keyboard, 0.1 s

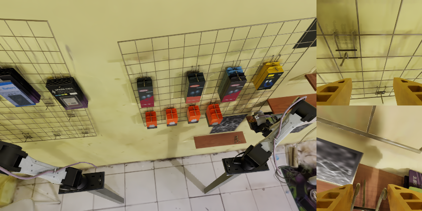R 593 1085 548, -10 56 82, 91 -29 31, 37. L -799 758 343, -9 39 92, 99 8 7, 45. Camera 1144, -2 85 52, 100 2 0

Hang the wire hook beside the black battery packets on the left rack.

R> d1 r4 s7 x37 L> d25 s2 k1 e1 l1
